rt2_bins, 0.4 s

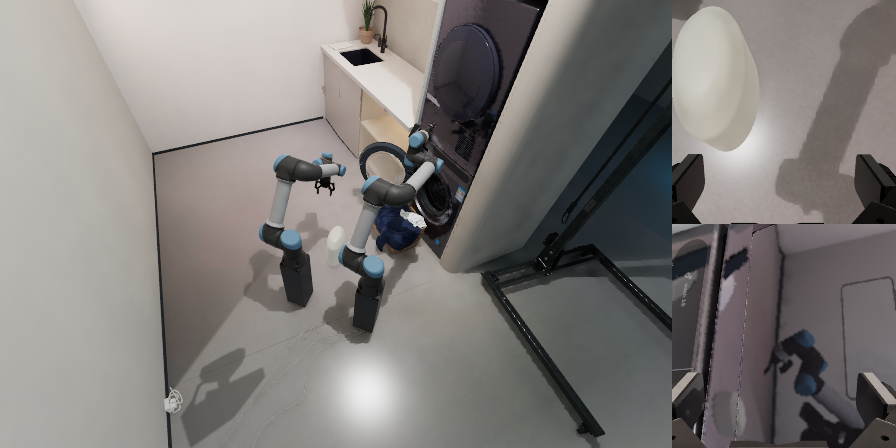R 883 -311 977, 93 -18 -33, 28 -25 93, 85. L 580 300 499, -40 -7 -91, -17 99 0, 85. Camera -968 -424 2073, 62 25 -74, 38 -93 0

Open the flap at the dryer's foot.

0 145 122 126 128 128 128 0 128 128 128 128 128 128 0
